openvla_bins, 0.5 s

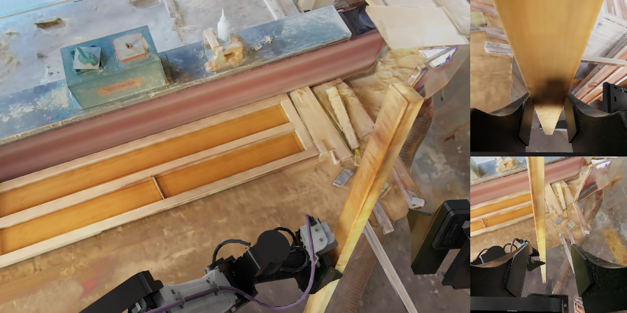R 240 68 427, -3 -64 77, 100 -2 2, 61. L 200 220 756, 96 -5 29, 25 68 -69, 40. Camera 882, -1 -47 -88

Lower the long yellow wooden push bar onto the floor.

128 128 128 128 128 128 176 138 154 162 139 135 156 0
